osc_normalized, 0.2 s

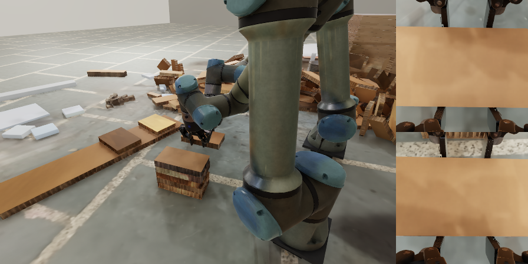R 473 1 99, -8 33 -94, 97 23 -1, 50. L 445 118 99, 8 -32 -94, -97 -23 0, 51. Camera 4 728 604, 50 -70 -51, -81 -58 0

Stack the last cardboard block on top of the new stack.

[-0.065, 0.255, 0.215, -0.005, 0.002, 0.005, -0.15, -0.064, 0.253, 0.218, 0.000, 0.006, 0.019, -0.15]
